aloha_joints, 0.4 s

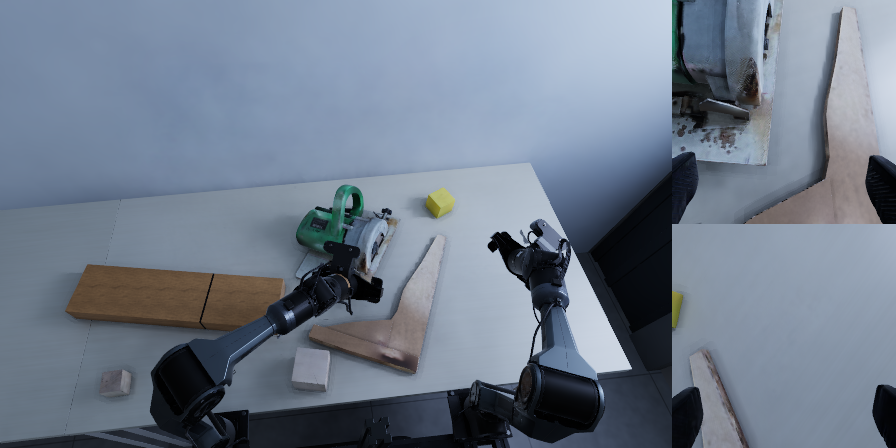R joints -19 75 -51 -1 40 35, 301 -422 187, 49 -19 -85, -75 -58 -30, 98. L joints -54 96 -69 11 30 -38, 283 -43 193, 47 -43 -77, -44 -87 21, 100. Camera -125 32 1053, 55 -4 -83, -9 -100 -2
[-0.935, 1.673, -1.203, 0.187, 0.524, -0.663, 1.00, -0.330, 1.304, -0.897, -0.014, 0.697, 0.616, 0.99]

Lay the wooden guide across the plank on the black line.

[-1.055, 1.866, -1.375, 0.328, 0.620, -0.857, 1.00, -0.345, 1.279, -0.909, 0.007, 0.709, 0.598, 1.00]
